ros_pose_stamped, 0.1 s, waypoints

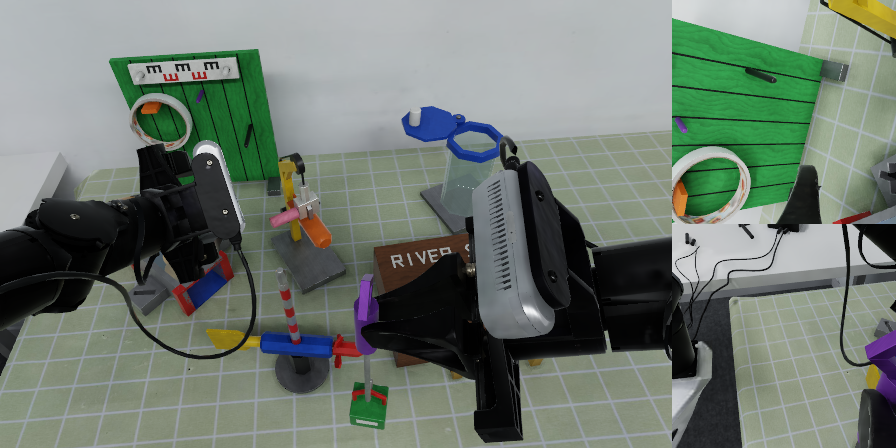R 183 15 300, 14 90 -42, 99 -16 0, 16. L 411 202 188, 78 -20 -60, -63 -21 -75, 69. Camera 18 34 588, 66 3 -75, -1 -100 -5
right_pose: {position: {x: 0.1831, y: 0.0146, z: 0.2997}, orientation: {x: -0.640, y: -0.547, z: -0.411, w: 0.350}}
right_gripper: {position: 0.0155}
left_pose: {position: {x: 0.4109, y: 0.2024, z: 0.1880}, orientation: {x: -0.670, y: 0.593, z: -0.398, w: 0.205}}
left_gripper: {position: 0.0690}

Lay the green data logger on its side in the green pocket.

right_pose: {position: {x: 0.1575, y: 0.0163, z: 0.2938}, orientation: {x: -0.625, y: -0.560, z: -0.405, w: 0.363}}
right_gripper: {position: 0.0000}
left_pose: {position: {x: 0.3675, y: 0.1851, z: 0.1713}, orientation: {x: -0.672, y: 0.620, z: -0.391, w: 0.109}}
left_gripper: {position: 0.0698}
